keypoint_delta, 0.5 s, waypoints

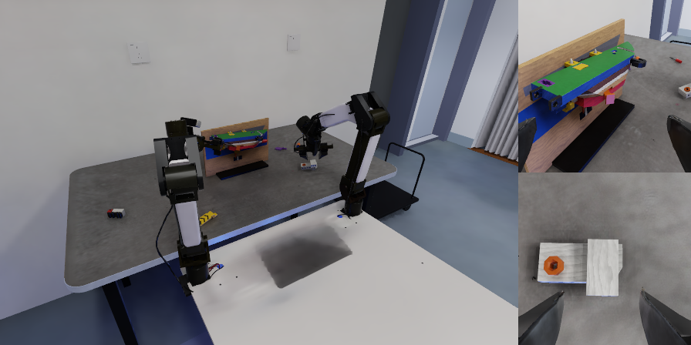R 245 589 1170, 15 85 51, 99 -12 -10, 49. L -173 414 961, 41 23 88, 90 0 -43, 88. Camera 666, 0 49 87, 100 0 0

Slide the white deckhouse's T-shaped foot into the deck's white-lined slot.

R506534523505502495496502497 L500500500504500498495500502
